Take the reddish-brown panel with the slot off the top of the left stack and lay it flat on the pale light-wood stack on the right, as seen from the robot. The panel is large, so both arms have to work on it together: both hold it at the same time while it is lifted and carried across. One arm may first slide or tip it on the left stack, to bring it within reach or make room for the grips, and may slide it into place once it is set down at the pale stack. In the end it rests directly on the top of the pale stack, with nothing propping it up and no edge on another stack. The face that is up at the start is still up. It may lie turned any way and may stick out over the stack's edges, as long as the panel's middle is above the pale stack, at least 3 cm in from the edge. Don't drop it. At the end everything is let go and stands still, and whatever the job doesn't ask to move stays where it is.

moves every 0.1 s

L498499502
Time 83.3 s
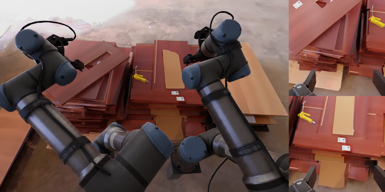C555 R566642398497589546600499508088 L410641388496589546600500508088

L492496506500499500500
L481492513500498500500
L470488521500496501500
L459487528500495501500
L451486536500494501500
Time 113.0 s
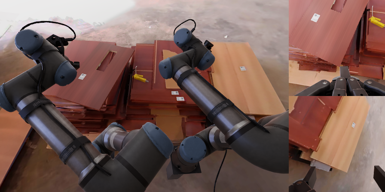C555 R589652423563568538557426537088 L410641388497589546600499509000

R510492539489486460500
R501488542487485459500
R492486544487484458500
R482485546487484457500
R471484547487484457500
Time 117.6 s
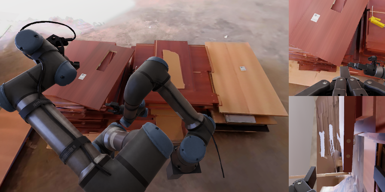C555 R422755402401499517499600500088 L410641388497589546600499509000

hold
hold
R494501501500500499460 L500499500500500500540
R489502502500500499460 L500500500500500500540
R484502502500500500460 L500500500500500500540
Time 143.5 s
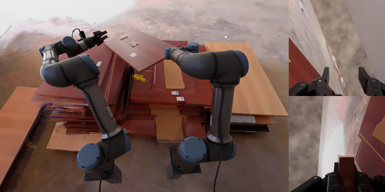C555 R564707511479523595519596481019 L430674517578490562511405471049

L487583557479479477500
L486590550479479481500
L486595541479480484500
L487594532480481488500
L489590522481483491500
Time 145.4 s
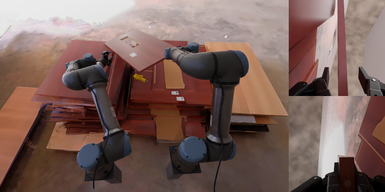C555 R564706512479523595519596481019 L422740541539511592482404519049

L511500512
L511501512
L511501512
L511501512
L510501511
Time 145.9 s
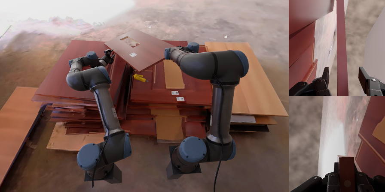C555 R564706512479523595519596481019 L426740546539510592482404519049

L510501511
L510501511
L511501512
L510502511
L508502510
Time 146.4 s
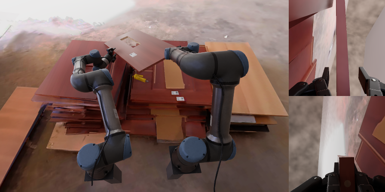C555 R564706512479523595519596481019 L431740552539510592482404519049

L507502508
L505501506
L504501504
L501501502499499500460
L501501501499499500460
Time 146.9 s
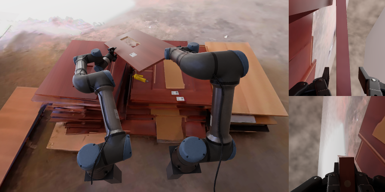C555 R564706512479523595519596481019 L433740554538511592482404519042

L500501500500499500460
L500500500500500500466
L500499500500500500480
L500498500500500500481
L500499500500500499481
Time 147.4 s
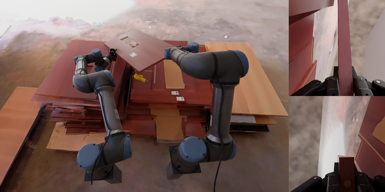C555 R564706512479523595519596481019 L433741554538511592481404519020

L500499500500500499481
hold
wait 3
R500498500 L500497500
R500496500 L500495500
R500494500 L500492500
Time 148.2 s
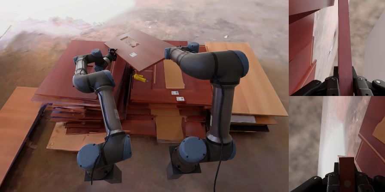C555 R564706511479523595519596481019 L433741554538511592481404520020

R500492500 L500489500
R500490500 L500486501
R500489500 L499484501
R500488500 L499483501
R500486500 L499480502
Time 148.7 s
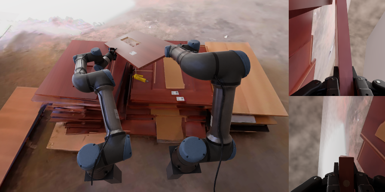C555 R564701512479523595519596481020 L434738553538512592480404521020

R500485500 L499476502
R500484500 L499474502
R500489501 L498479502
R500490500 L499480502
R500489500 L499479502
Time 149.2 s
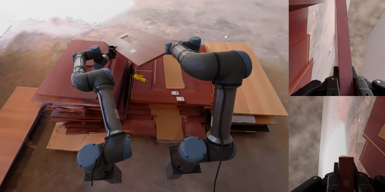C555 R564695512479523595519596481020 L434732553538512592480404521020

R500490500 L499480502
R500495500 L499485503
L499489503
L499490503
L499492502
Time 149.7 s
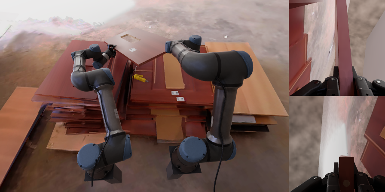C555 R564693512479523595519596481020 L433729554538512592480404521020

L499492502
L499493501
L499494501
L499494501
L499493502
L499493502
L499493502
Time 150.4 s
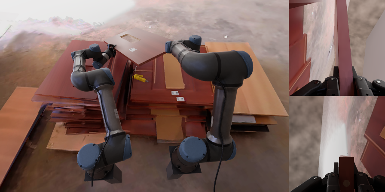C555 R564693512479523595519596481020 L433729554538512592480404520020

L499494501
L500494501
L500495501
L499495501
L499495501
L499495501
L500495501
L500495501
L500496501
L500497500
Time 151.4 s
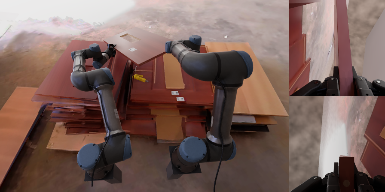C555 R564693512479523595519596481020 L433728554538511592481404520020

L500497500
L500497500
L500498501
L500498501
L500498501
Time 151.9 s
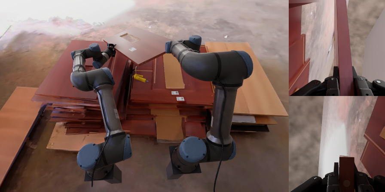C555 R564693512479523595519596481020 L433728554538511592481404519020

hold
hold
R503497496500501500490 L504498498500501500490
R505494491 L508496496
R506493490500502500490 L509495496
R507494490 L510494497500502500490
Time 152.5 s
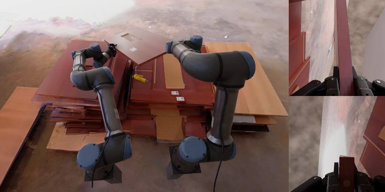C555 R566692509480523595519596480020 L435727553539511592481404520020

R507495490500502500490 L511495497
R509495487500502500490 L513495496500503500490
R509494487501503500490 L513496495
R509494487 L514495496501502500490
R509494488501502500490 L513495495500502500490
